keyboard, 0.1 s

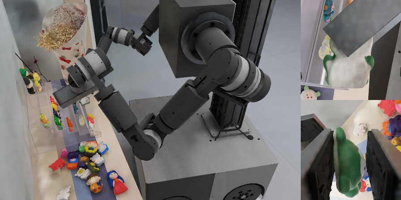R -258 625 831, -30 45 -84, -1 88 47, 18. L -245 603 798, -18 72 67, 84 -25 49, 62. Base. Head 0 55. Camera 829, 0 62 79, 100 0 0

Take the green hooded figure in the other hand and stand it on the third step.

R> x4 L> r2 s2
